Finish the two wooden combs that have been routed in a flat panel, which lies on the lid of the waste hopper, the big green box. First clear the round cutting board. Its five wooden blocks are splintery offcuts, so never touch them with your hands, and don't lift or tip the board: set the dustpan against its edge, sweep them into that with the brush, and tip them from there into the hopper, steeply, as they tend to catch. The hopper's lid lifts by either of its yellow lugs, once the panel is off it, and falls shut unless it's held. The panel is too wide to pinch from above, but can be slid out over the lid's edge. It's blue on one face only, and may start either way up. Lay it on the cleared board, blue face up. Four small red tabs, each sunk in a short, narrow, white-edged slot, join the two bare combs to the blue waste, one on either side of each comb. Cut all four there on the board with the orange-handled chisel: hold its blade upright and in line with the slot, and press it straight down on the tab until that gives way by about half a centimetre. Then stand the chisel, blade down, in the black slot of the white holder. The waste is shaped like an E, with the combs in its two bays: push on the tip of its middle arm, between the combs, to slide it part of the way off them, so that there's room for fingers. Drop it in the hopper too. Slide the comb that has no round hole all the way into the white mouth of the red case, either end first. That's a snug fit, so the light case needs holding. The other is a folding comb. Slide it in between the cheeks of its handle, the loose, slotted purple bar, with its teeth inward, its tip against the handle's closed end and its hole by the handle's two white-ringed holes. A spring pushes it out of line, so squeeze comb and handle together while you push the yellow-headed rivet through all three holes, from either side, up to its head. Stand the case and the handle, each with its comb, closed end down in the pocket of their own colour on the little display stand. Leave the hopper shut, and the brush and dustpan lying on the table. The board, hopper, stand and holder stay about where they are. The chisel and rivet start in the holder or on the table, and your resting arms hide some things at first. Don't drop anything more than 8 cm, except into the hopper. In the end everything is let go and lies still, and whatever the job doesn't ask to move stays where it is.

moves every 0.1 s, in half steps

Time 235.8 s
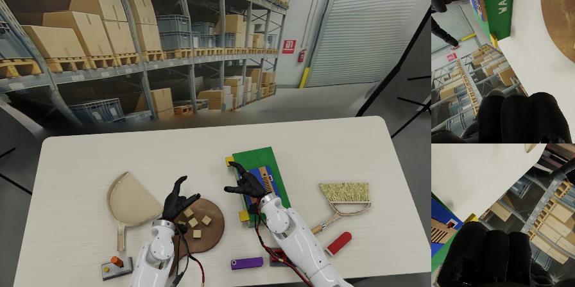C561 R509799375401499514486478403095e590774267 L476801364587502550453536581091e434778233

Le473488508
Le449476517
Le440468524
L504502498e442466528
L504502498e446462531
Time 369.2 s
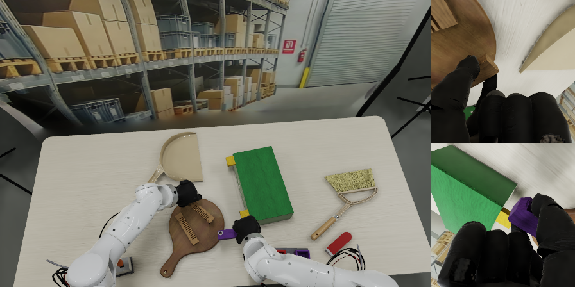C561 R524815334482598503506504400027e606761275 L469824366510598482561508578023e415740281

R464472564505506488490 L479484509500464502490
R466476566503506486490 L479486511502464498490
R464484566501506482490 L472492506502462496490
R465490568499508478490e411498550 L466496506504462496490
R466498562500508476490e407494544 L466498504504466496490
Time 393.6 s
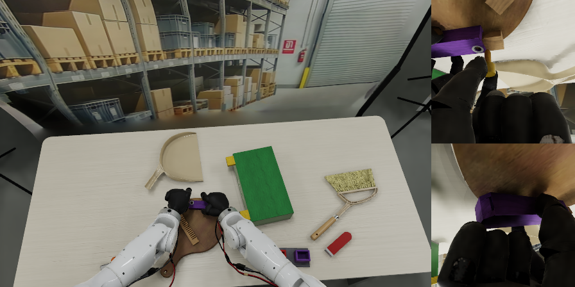C561 R484835365421561507492500400032e568775272 L469822366549584523475489596011e409752263

hold
hold
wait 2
L506500502504500504492
L512502503505502508492
L516502501505502510492
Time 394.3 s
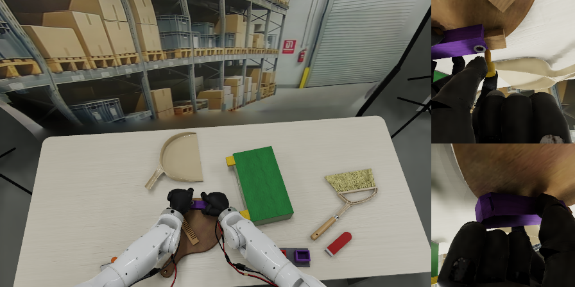C561 R484835365421561507492500400032e568775272 L470823366546585525476485596011e410753264

L514500503505502510492
L516502503504502506492
L516504505
L510506505
L506504504
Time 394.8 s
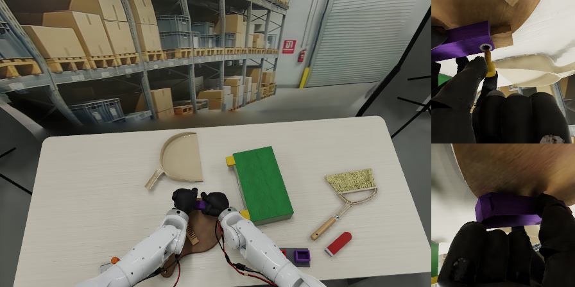C561 R484835365421561507492500400032e568775272 L474824367543586527477482596011e412754266

L504504504
L502504502
L500508502
L500510500
L502514498
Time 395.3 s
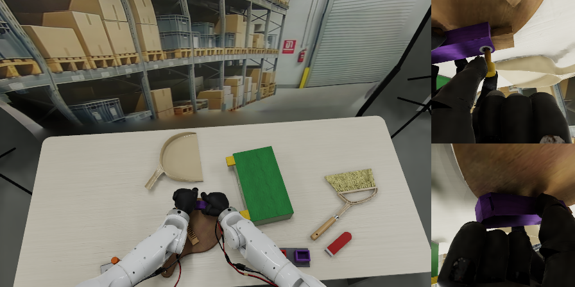C561 R484835365421561507492500400032e568775272 L474825368543586527477481596011e413755266

L502514498
L500518498
L496522496
L492526495
L488526495
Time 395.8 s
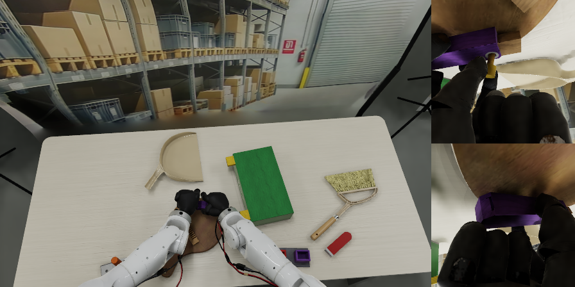C561 R484835365421561507492500400032e568775272 L476828368544586527478481596010e415756266

L488516499
L488514497
L488512497
L486512497
L486512497
L486510497
L486510495
L486512495
L486512497
L486508497496498494494
L486506497499500488494
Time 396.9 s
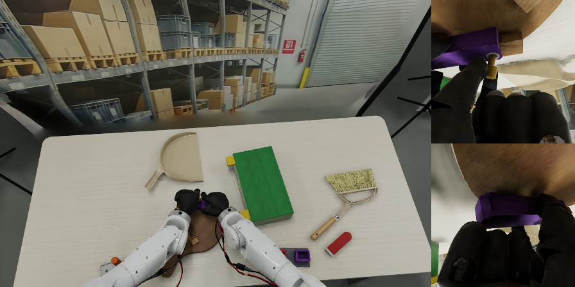C561 R484835365421561507492500400032e568775272 L476828368547584527478481596010e415757266

L486504497499500484494
L486502497499500482494
L488500497499500482494
L490500499501500482494
L492500499501500484494
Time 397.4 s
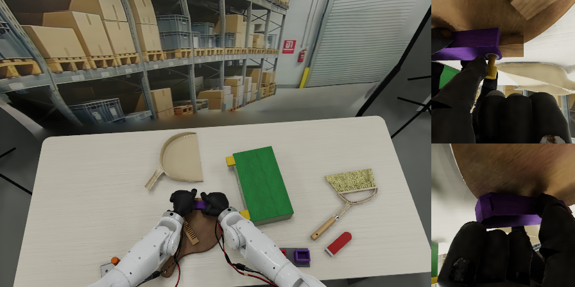C561 R484835365421561506492500400032e567775272 L475827368561575527477484596010e414757263

L494500500501500488494
L494502500
L494506500
L494508500
L494512498
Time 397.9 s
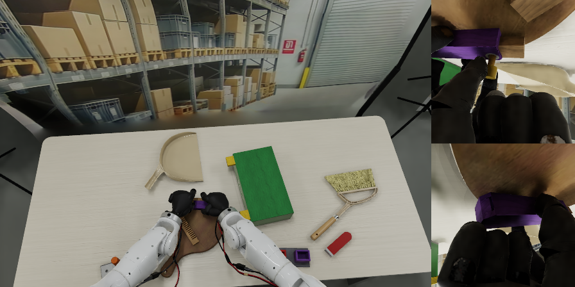C561 R484835365421561506492500400032e567775272 L475827368564572528477484596009e414758262

L494514498
L492516495
L492516495
L490516495
L490514495
